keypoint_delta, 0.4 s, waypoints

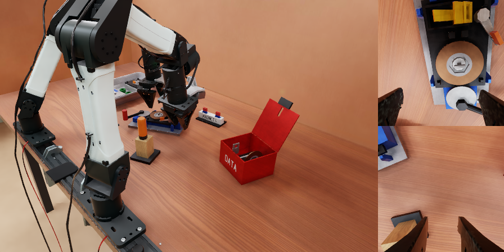R -24 408 731, 10 98 18, 78 4 -63, 34. L -119 428 945, 7 100 3, -44 5 -90, 79. Camera 521, 0 50 87, 100 0 0

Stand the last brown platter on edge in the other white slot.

R500500500504501498497500503 L511508483488500498508500498
